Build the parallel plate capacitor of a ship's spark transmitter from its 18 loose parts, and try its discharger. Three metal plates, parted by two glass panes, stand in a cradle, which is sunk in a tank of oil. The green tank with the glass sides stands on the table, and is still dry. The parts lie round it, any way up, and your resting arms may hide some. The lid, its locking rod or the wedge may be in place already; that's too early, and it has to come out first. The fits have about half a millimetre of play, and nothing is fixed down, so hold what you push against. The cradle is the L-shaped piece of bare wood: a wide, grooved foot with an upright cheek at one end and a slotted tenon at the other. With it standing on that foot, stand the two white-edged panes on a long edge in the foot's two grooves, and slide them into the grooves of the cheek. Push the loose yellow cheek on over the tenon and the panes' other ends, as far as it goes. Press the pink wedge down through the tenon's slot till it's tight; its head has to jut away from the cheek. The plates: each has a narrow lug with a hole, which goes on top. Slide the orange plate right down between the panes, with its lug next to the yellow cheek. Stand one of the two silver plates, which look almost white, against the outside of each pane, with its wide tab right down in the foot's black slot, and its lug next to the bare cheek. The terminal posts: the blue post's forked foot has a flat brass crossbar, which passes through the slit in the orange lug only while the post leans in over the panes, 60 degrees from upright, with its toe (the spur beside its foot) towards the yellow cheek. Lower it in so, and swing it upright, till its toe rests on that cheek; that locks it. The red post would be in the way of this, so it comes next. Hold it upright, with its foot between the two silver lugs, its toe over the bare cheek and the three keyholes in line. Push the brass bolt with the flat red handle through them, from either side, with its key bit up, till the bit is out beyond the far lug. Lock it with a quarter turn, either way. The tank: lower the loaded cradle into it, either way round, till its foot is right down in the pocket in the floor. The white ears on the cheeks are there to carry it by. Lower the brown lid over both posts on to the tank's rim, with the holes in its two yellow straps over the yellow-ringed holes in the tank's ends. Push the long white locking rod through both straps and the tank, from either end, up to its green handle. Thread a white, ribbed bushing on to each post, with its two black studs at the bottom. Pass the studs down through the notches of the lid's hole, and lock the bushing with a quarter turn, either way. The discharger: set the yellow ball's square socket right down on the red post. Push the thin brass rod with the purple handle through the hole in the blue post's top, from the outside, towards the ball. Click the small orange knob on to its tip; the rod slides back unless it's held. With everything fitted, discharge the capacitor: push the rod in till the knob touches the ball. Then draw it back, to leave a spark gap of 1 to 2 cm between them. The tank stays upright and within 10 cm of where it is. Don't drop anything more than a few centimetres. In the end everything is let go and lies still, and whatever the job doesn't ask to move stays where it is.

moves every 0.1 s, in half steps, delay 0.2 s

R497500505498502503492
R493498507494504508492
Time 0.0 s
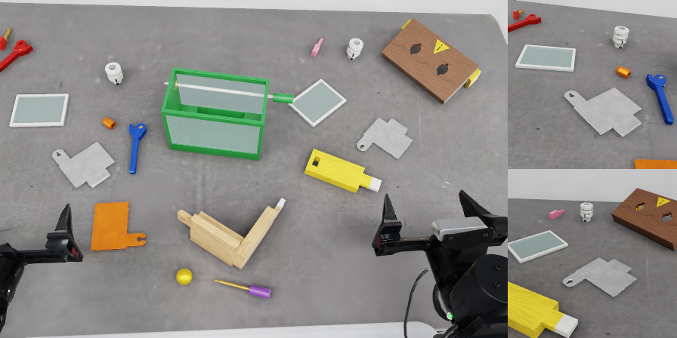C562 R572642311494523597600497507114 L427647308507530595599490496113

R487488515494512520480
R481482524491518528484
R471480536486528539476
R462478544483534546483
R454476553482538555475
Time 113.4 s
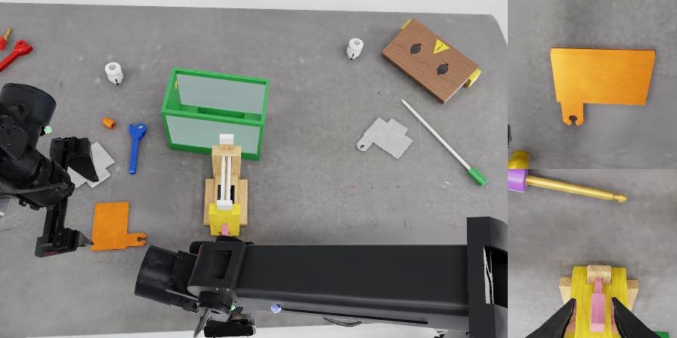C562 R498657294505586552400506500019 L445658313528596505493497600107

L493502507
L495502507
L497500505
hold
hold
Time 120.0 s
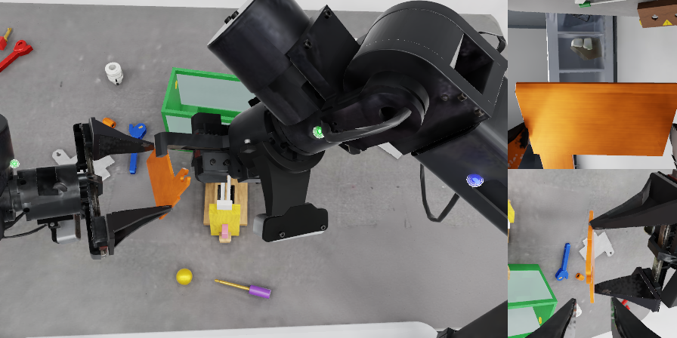C562 R495593298448584516416453474019 L478616309591526533467495594085

R498504499 L503486495505506496490
L503486495505506496490
L502488494502504497490
L502490497
L501494498
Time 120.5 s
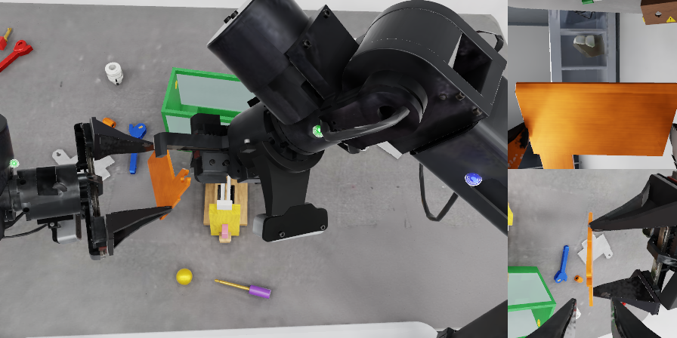C562 R495593298448584515416452474019 L478615308592524532469495595085

hold
hold
hold
hold
R493508503
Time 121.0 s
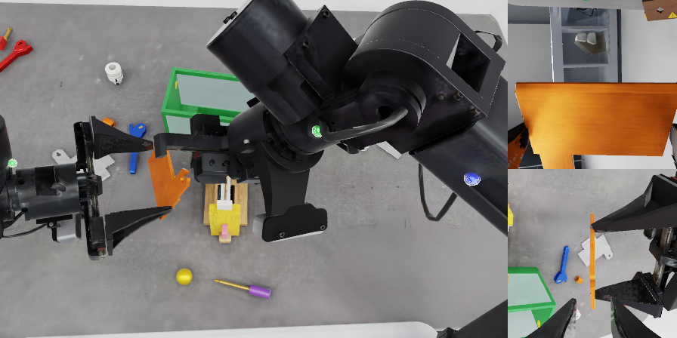C562 R495594298448584515416453474019 L478614308592524531469494595085

R487518505
R482524509497498501500
R479524510
R482522509
R487514505
R489510505
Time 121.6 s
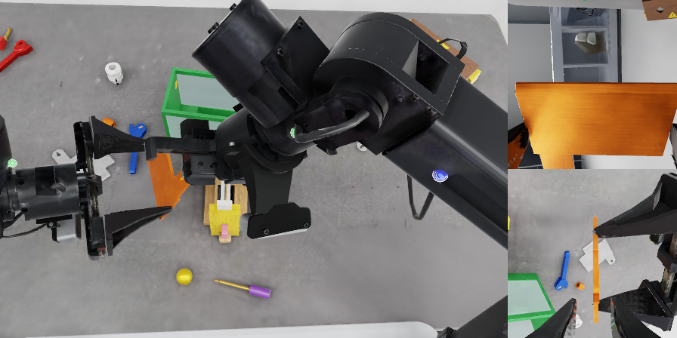C562 R491599300449585513416453475019 L478614308592524531469494595085

R491510503
R489512502
R489512502
R492506502
R492506502
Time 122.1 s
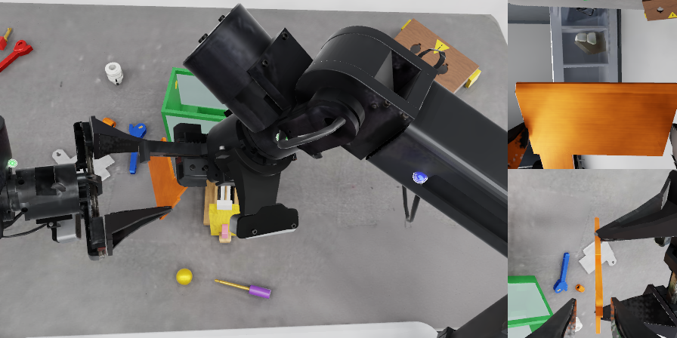C562 R489603301448585513416453475019 L478614308592524531469494595085

R492508502
R493506500500500500481
R496500499500500500481
R500500500500500500494
R503502502
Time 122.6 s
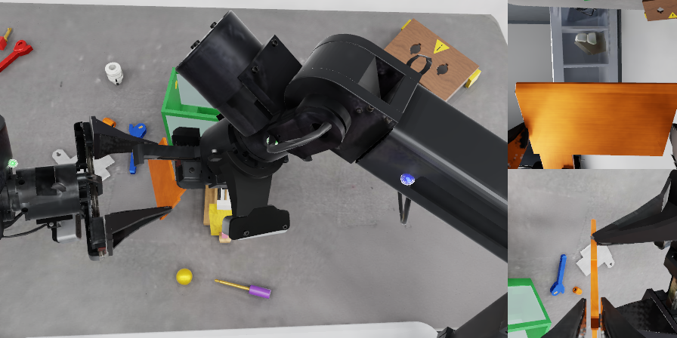C562 R488604301447584513416452474004 L479614308592524531469494595085

hold
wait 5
L499500502500500500517
L499500502500500500517
L500500500500500500514
R499494502
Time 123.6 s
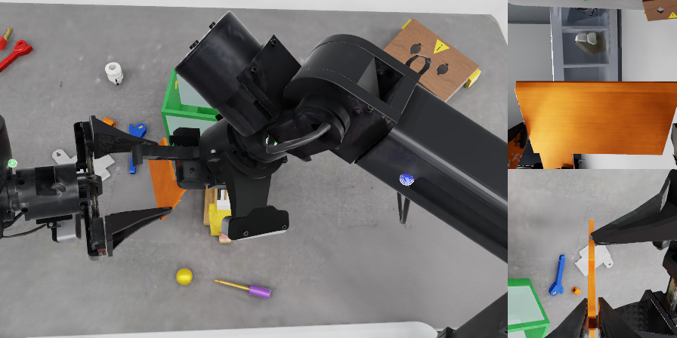C562 R488605300449585512416453474004 L478614308592523531469494595099

R496494502 L500504500
R496494502
R498496503
R499498502 L489502498
L479500495
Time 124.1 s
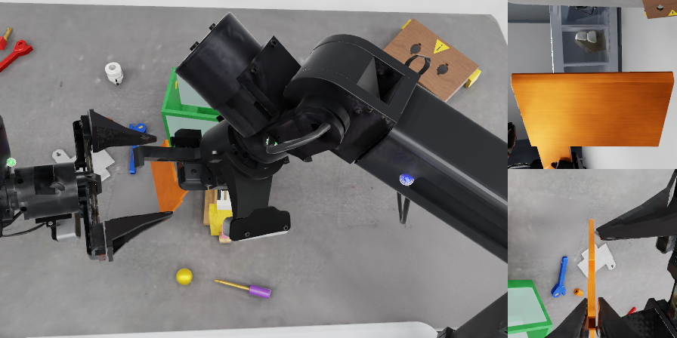C562 R488604300448585513416452474004 L478614308592523531469494595100

L462498491505502503500
L452498489508504506500
L458516498525510513500
L467534506539514517500
R503484495498504503497 L484564528558520528500
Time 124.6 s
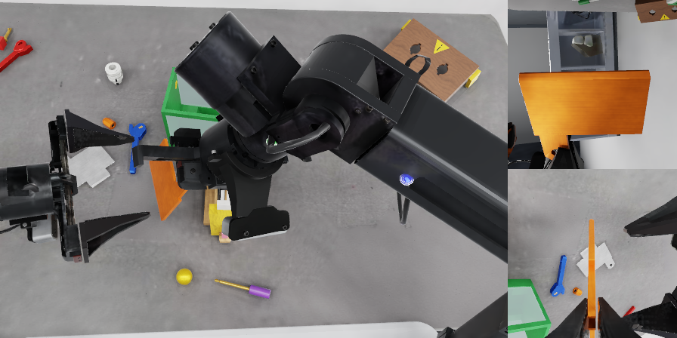C562 R488604301448584513416452474004 L470614308591525532470488595100

R507470490496504509497 L498582542574524536500
R521458488500510510497 L504588547577524536500
R527454485503512509497 L504578547576520535500
R544468499518518495497 L504554537560516526500
R558486511530520482497 L501536527544510521500
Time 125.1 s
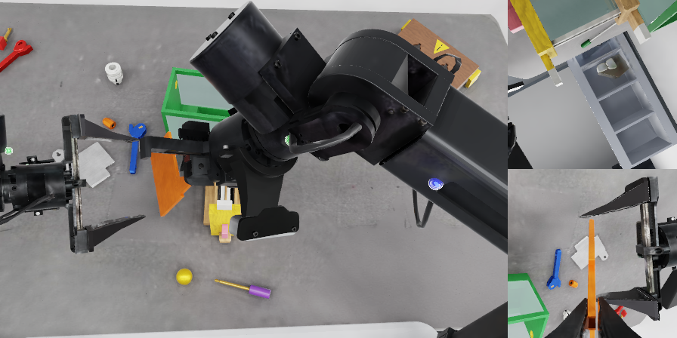C562 R491597299444581517418447477004 L469632315590531531493441580100

R572502525547522464497 L500518514524506511500
R579506537556524454497 L498508506513502506500
R563516543547520452497 L499502502506500502500
R543522544532518457497
R507552543500516464497
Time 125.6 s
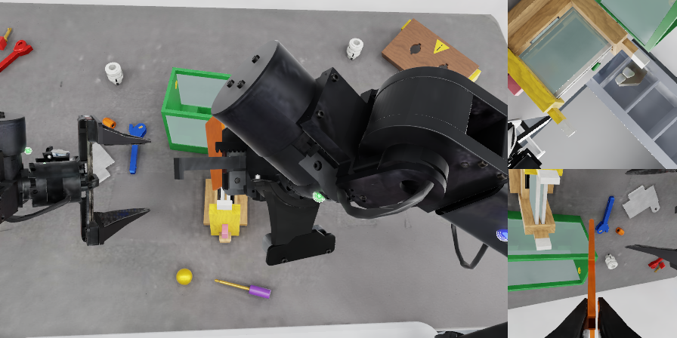C562 R504596303470580552405478478004 L470636318589533532502428569100

R482580541477516470497
R472606534460518477497
R472616527451520483497
R481598516457518488497
R492582509467516492497
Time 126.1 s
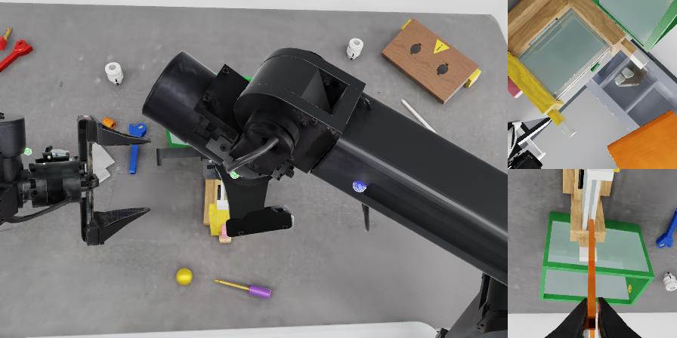C562 R499615313495592539400498492004 L470636318589533532502427568100

R500548500480510494497
R499528497489504498497
R503512495
R503506495
R502502497
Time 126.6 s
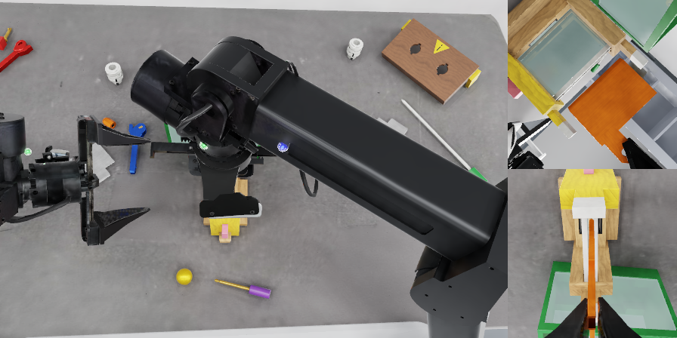C562 R497626316501597526400501500004 L470636318589533533502427568100

R502500497
R502500497
R503500495
hold
hold
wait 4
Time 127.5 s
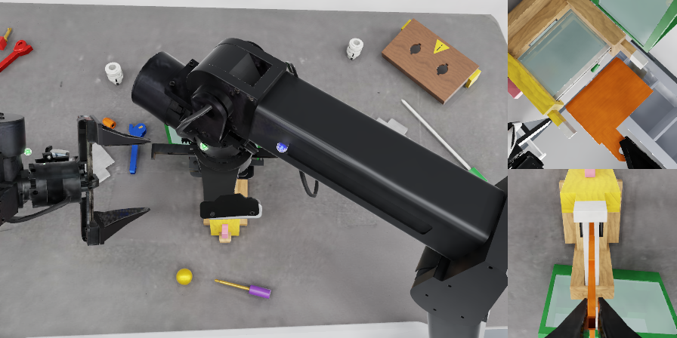C562 R497626315501597525400501500004 L470636318589533533502427568100

R500504500
R502506501
R499508502
R498510503
R498512503
R498512503
